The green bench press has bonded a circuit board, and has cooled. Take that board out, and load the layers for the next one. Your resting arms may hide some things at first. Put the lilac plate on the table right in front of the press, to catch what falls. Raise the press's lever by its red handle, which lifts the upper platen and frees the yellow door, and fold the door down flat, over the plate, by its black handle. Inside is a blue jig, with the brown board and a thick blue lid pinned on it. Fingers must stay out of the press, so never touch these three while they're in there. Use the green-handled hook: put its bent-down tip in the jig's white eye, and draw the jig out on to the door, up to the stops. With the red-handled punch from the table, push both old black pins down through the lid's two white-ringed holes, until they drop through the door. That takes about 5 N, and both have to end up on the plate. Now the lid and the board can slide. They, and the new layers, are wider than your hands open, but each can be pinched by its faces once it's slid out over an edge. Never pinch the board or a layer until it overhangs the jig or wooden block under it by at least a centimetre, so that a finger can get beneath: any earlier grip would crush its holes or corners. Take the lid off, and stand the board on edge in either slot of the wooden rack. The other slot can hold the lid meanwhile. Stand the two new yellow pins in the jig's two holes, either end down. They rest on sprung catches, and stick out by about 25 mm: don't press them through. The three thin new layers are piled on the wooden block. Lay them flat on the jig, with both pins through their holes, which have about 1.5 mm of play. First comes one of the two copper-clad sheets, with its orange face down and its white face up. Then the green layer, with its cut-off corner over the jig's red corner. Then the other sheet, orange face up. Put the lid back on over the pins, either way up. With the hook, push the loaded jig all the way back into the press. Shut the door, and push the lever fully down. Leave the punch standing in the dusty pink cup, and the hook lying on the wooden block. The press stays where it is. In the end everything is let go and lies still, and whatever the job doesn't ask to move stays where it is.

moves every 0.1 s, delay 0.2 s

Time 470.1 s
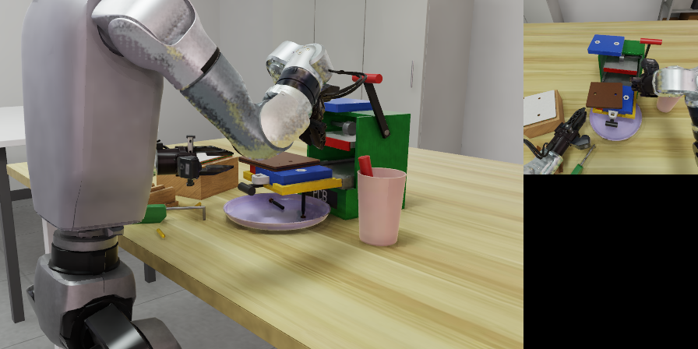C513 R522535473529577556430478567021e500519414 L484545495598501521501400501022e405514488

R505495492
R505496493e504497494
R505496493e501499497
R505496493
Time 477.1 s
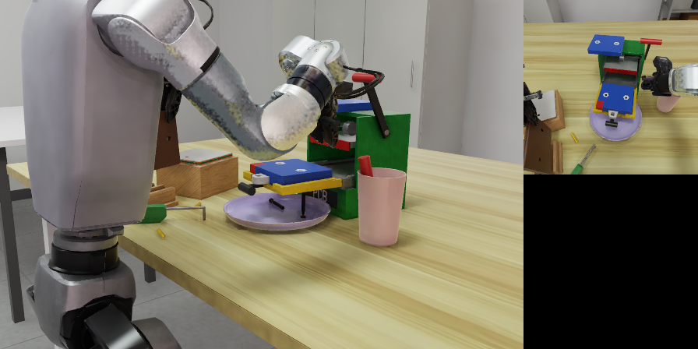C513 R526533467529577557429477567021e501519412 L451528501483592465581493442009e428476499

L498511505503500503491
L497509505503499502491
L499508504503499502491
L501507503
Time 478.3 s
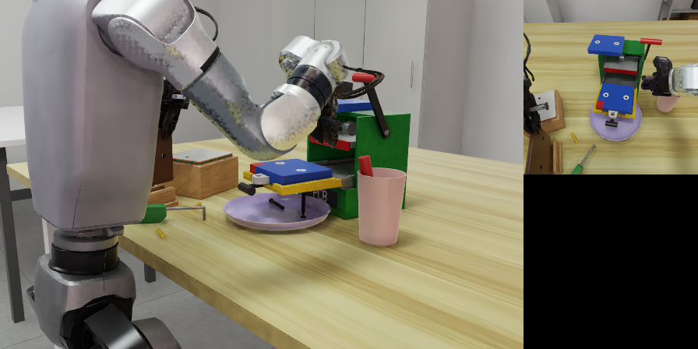C513 R526533467529577557429477567021e501519412 L449536501477592468581500442009e430479499

hold
hold
hold
hold
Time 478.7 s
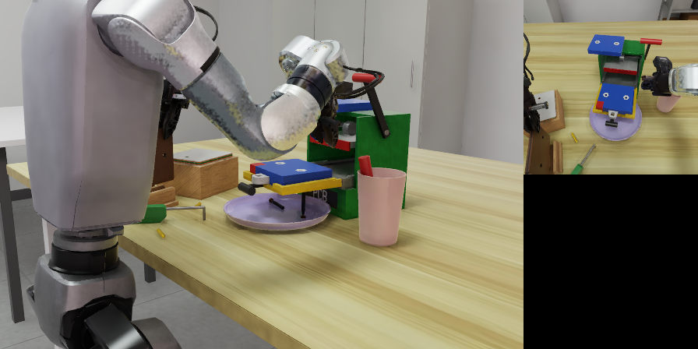C513 R526533467529577557429477567021e501519412 L449536502477592468582500442009e430479499

L501503500501500501491
L501506499
L500507500
L500508499
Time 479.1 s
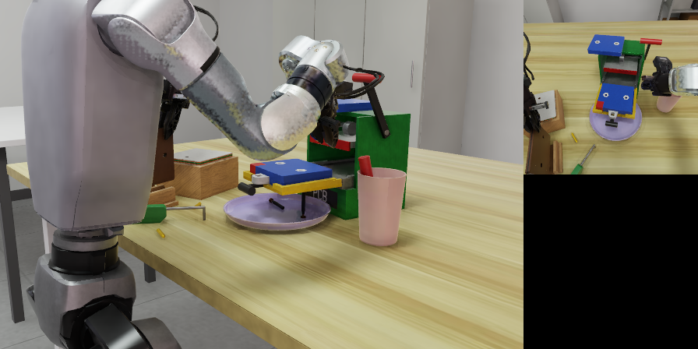C513 R526533467529577557429477567021e501519412 L449536502477592469582501442009e430479499

L500508500
L500507500501500500491
L500507501
L500508500502500501491
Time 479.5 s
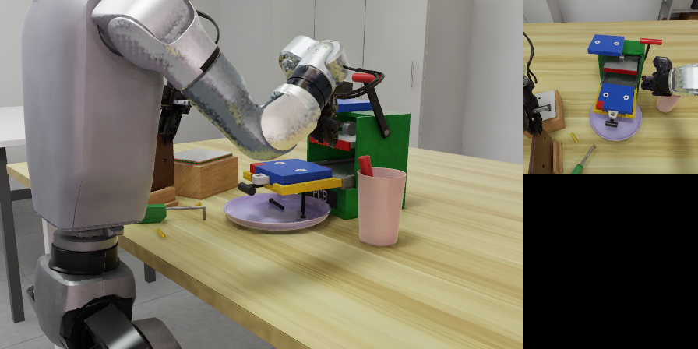C513 R526533467529577557429477567021e501519412 L449539502476592469582501442009e430480499

L500507500
L501507499
L500508499501500500491
L500507500
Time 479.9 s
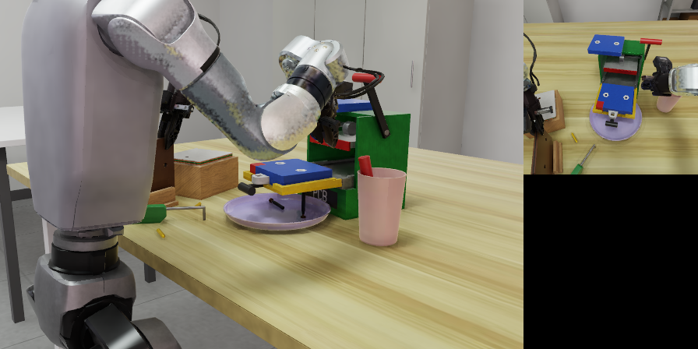C513 R526533467529577557429477567021e501519412 L449541502476592470582503443009e430481499

L500507500
L500508500501499500491
L500507500
L500506500
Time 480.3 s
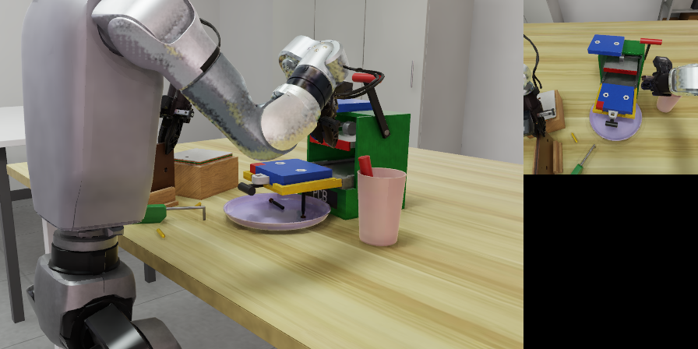C513 R526533467529577557429477567021e501519412 L449544501476593471582503443009e430483499

L500507500
L500508500
L500500500
L500500500
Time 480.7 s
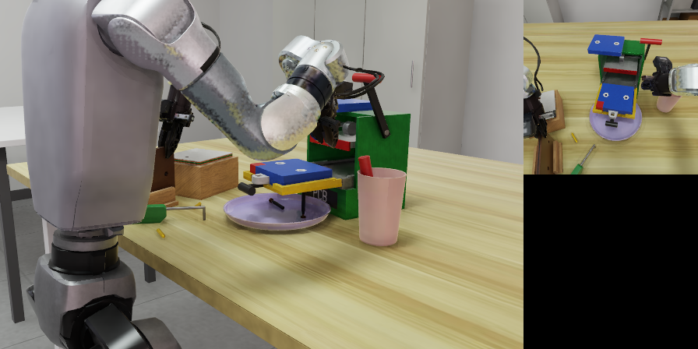C513 R526533467529577557429477567021e501519412 L450545501476593471582503443009e430483499

hold
hold
hold
hold
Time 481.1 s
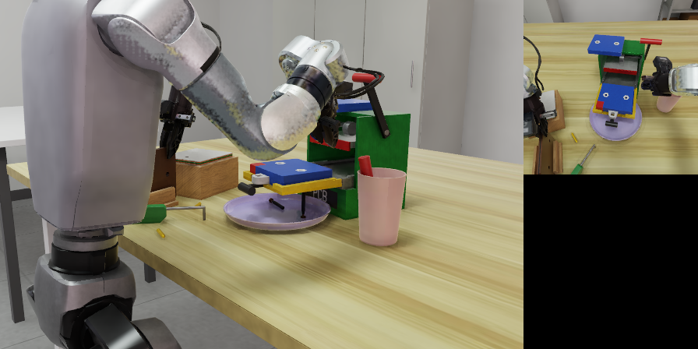C513 R526533467529577557429477567021e500519411 L450546501477593472582503443009e431484499

hold
R500509493502506504500 L499500500500500500517
R500517486503513509500 L499500500500500500517
R501523480505518511500 L503486504500500500513
R503522478505520510500e484518477 L506473508
R505522474506520507500e480519473 L512464508503500500500
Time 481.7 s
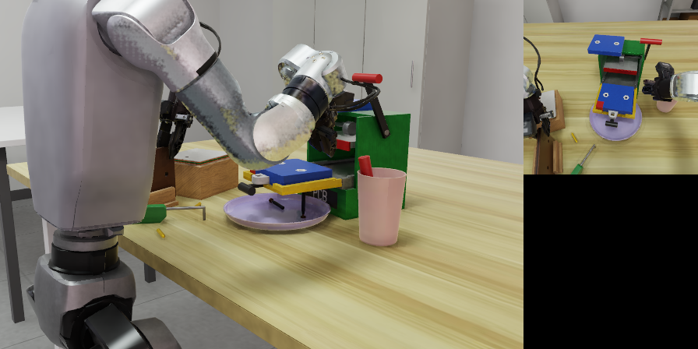C513 R525538464528578557437470572021e498522409 L450545502476593471582503443025e431483499

R506522471506520504500 L514465504506501502500
R504514480505514501500 L510476500505500503500
R507512476504513497500 L509486494508500504500
R506514471505513495500 L510490492511500504500
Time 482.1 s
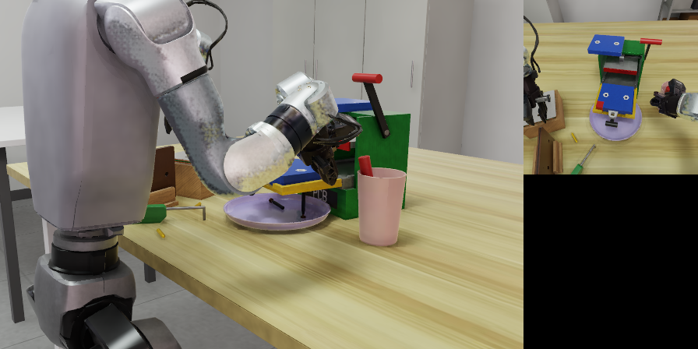C513 R526547455533578554458461582021e490529401 L454533504476594477581507442025e434477498

R506517467504514495500 L511491492514501504500
R505511466503511491500 L510500492513498502500
R504508463502509488500 L510507491513497500500e502486494
R502507460502508486500 L509511491514496498500
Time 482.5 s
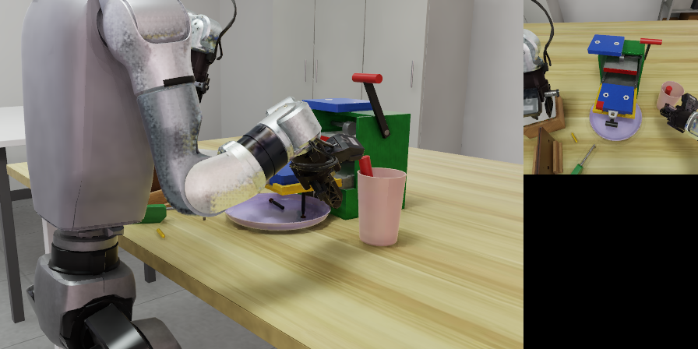C513 R527552445544573552470457585021e480533393 L458529501473595488581516443025e434470496

R499501460501505484500 L507517492514493496500
R495497460499501481500 L506522492513492493500
R494495469499499483500 L506520494511493493500
R489493474498494483500 L506524494512492491500
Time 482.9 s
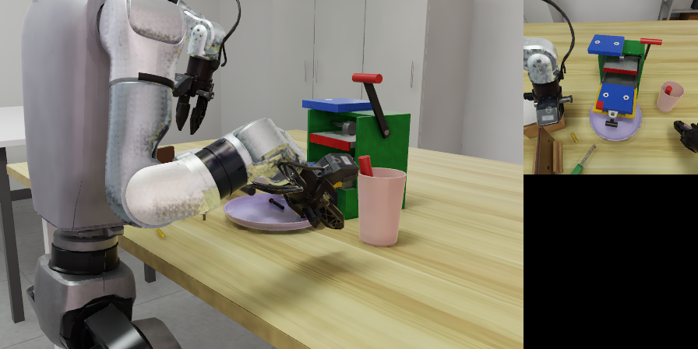C513 R526556431558565549471460587021e468532381 L461533497476597501585521451025e434467494

R483491474496491482500 L506529493513490489500e500511505
R475492475493487482500 L505535492514488487500e503517507
R472491481494485482500 L509534491514489484500
R470493487493482485500 L511532493514489483500
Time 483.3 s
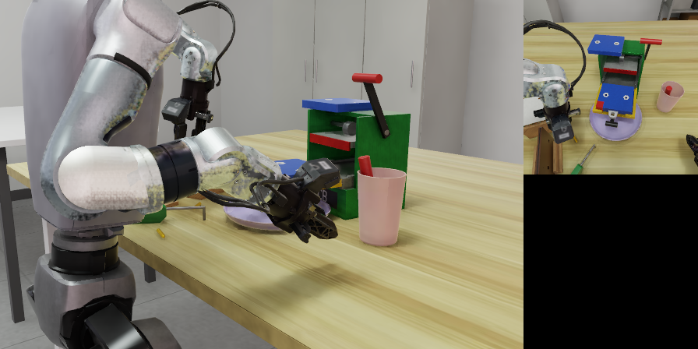C513 R521555420566555551459470586021e456525370 L461544494483598510592519465025e435469495

R467496490493481487500 L510533493514489483500
R468500493492482491500 L509531496511491486500
R471502495493485493500 L510525500508494489500
R476502497494487495500 L510519503506497492500
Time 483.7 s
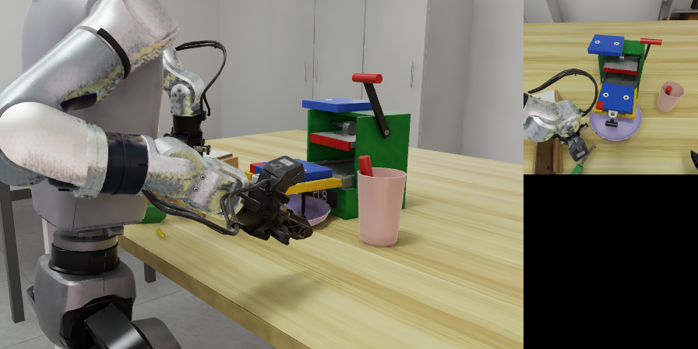C513 R511553415563548561438484577021e447515363 L462558490496597523598509481025e440478497

R480503496495490497500 L509514503504499494500
R482504496496492498500 L507507503503500495500
R482504495496493499500 L506501501501501497500
R483504495496494500500 L505499499
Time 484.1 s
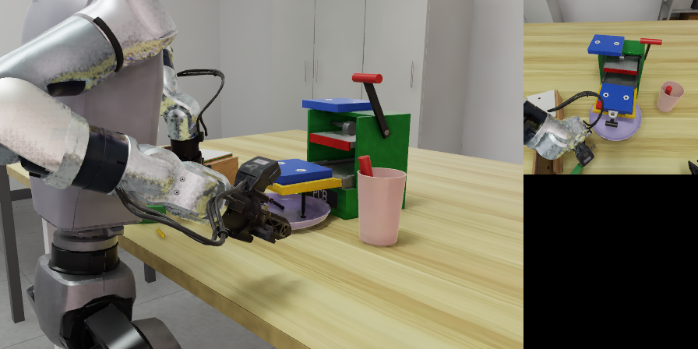C513 R505553415558547567427493568021e444510361 L463565490501596529599504486025e444487496

R484504495496494500500 L504499499
R485504495496494500500 L504499499
R485504495496495500500 L504499499
R485504495496495500500 L504499499
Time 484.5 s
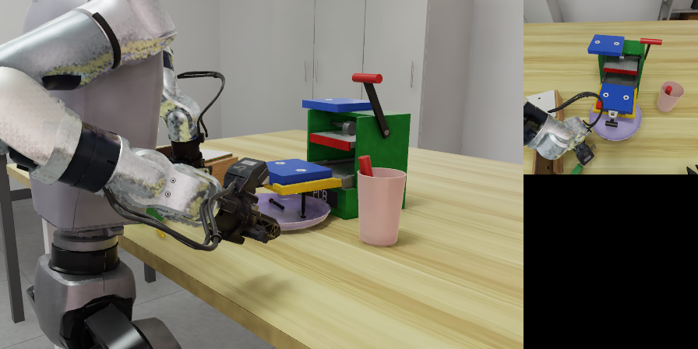C513 R501553414554547570422497563021e443508361 L464565491501596529599503486025e444487496

R487504495496496500500 L503499499
R489504496497498501500
R492504496498499502500
R493504496498500502500
